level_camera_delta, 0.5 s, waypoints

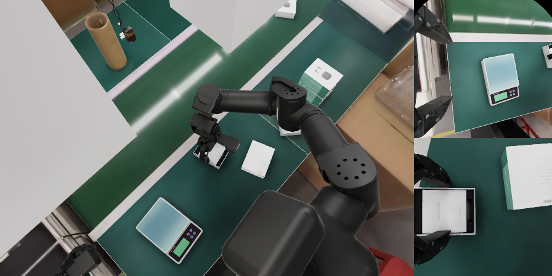R 24 1066 324, 15 98 -8, -51 1 -86, 88. L -317 915 -78, 28 93 25, 65 0 -76, 108. Camera 1075, 0 94 34, 100 0 0

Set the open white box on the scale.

R490465485499500501497 L500500500500500500501
